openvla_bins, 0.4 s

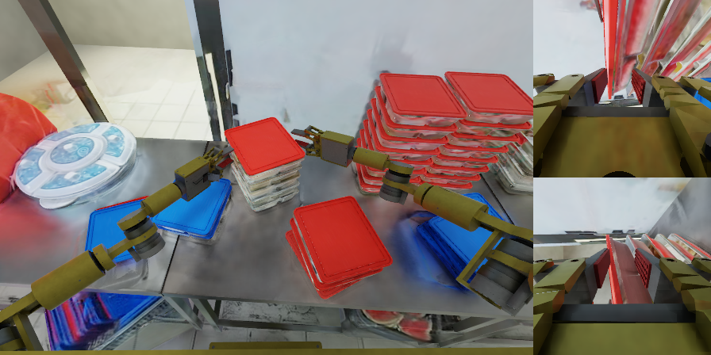R 106 -141 890, -75 -33 57, 16 75 64, 35. L -124 -70 826, 54 -48 69, -11 78 62, 36. Base. Head 0 49. Camera 810, 0 -65 -76

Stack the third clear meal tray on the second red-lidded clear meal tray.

118 128 123 131 127 127 92 138 123 131 128 128 129 90 128 128 128 128 128
